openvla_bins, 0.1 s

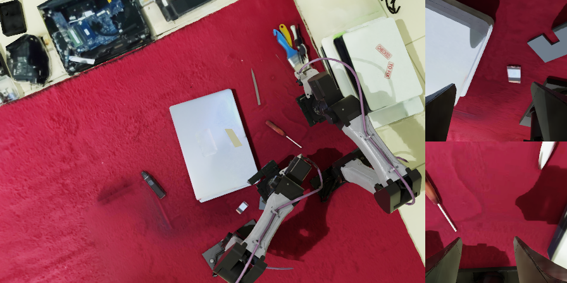R 321 -93 1340, -16 -17 97, 86 -51 5, 53. L 148 156 1366, -15 -3 99, 61 78 12, 78. Camera 1461, -1 -11 -99

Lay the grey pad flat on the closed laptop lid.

128 128 128 128 128 128 155 137 136 128 119 126 157 218
